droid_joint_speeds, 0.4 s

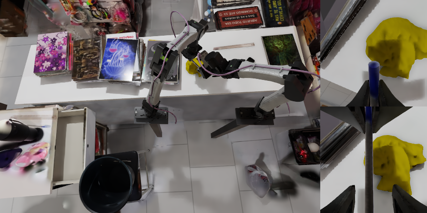R joints 58 90 57 -19 11 14, 244 15 135, 49 41 -77, 64 -77 0, 39. L joints -36 117 101 -76 4 -76, 306 73 130, -6 -5 -100, 65 -76 0, 8. Camera -250 195 1048, 27 6 -96, 2 -100 -5

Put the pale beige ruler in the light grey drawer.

[-0.08, -0.24, -0.05, -0.19, -0.08, -0.10, 0.56, 0.00, 0.01, 0.01, 0.00, 0.00, 0.00, 1.00]
